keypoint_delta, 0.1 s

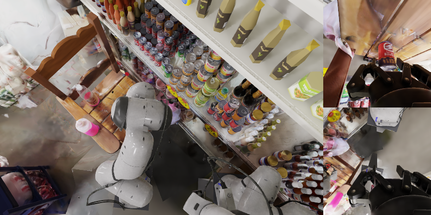R 143 878 -153, -9 100 -1, 13 0 -99, 72. L -195 1268 464, 12 78 62, -98 0 20, 72. Camera 1335, 0 95 30, 100 0 0

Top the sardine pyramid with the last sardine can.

R500500500501500495500500504 L498503502498499504507498502
